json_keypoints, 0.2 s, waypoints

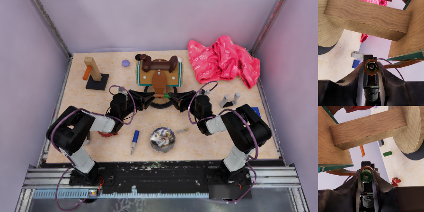R 356 -64 129, 80 57 -19, -25 3 -97, 19. L 358 33 129, 76 -61 -21, 26 -1 97, 21. Camera -161 -26 951, 49 2 -87, 0 -100 -3
{"right": {"points": [260.2, -132.9, 151.8, 360.6, -64.5, 147.7, 350.7, -63.3, 110.0]}, "left": {"points": [266.4, 106.0, 154.2, 363.3, 32.3, 148.5, 352.5, 32.9, 108.5]}}

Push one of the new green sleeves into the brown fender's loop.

{"right": {"points": [257.7, -130.7, 154.8, 356.5, -62.2, 143.0, 349.5, -62.1, 116.5]}, "left": {"points": [266.4, 106.0, 154.2, 363.1, 32.3, 148.3, 352.5, 32.9, 108.8]}}
